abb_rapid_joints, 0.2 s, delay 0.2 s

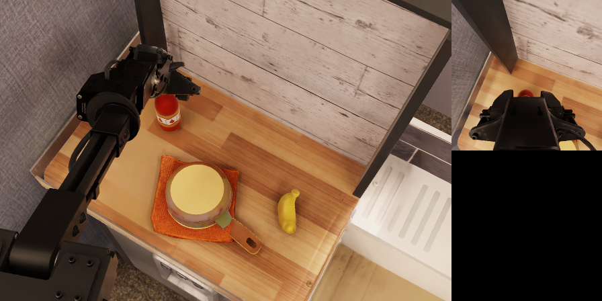R joints 22 13 18 3 32 -2, 358 155 104, 40 17 -90, 39 -92 -1, 38. Camera 91 -105 773, 32 20 -92, 53 -85 0
MoveAbsJ [21.7,12.6,18.3,2.6,32.5,-2.1], vmax, fine, tool0;
g_MoveTo 37.8;

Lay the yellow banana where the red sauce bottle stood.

MoveAbsJ [18.3,4.0,27.4,3.7,33.2,-7.2], vmax, fine, tool0;
g_MoveTo 37.9;
